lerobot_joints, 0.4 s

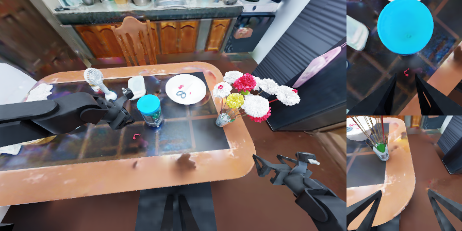R joints 53 15 -33 -127 -33 15 31, 270 -363 101, 79 0 -62, 0 -100 0, 99. L joints 57 -69 -87 133 66 23 -53, 414 215 164, 30 -28 -91, -70 -72 -1, 41. Torso joints 68. Base. Camera 216 27 533, 50 0 -87, 1 -100 0
{"right_j1.pos": 53.2, "right_j2.pos": 14.9, "right_j3.pos": -33.0, "right_j4.pos": -126.9, "right_j5.pos": -32.6, "right_j6.pos": 15.5, "right_j7.pos": 30.8, "right_grip.pos": 99, "left_j1.pos": 57.3, "left_j2.pos": -68.6, "left_j3.pos": -87.2, "left_j4.pos": 133.3, "left_j5.pos": 66.3, "left_j6.pos": 22.6, "left_j7.pos": -53.2, "left_grip.pos": 41, "t1.pos": 68.1, "forward.pos": 0.0, "left.pos": 0.0, "turn_left.pos": 0.0}

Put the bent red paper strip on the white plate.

{"right_j1.pos": 53.2, "right_j2.pos": 14.9, "right_j3.pos": -33.0, "right_j4.pos": -126.9, "right_j5.pos": -32.6, "right_j6.pos": 15.5, "right_j7.pos": 30.8, "right_grip.pos": 99, "left_j1.pos": 51.6, "left_j2.pos": -70.3, "left_j3.pos": -91.0, "left_j4.pos": 131.4, "left_j5.pos": 61.4, "left_j6.pos": 20.0, "left_j7.pos": -45.2, "left_grip.pos": 42, "t1.pos": 68.1, "forward.pos": 0.0, "left.pos": 0.0, "turn_left.pos": 0.0}
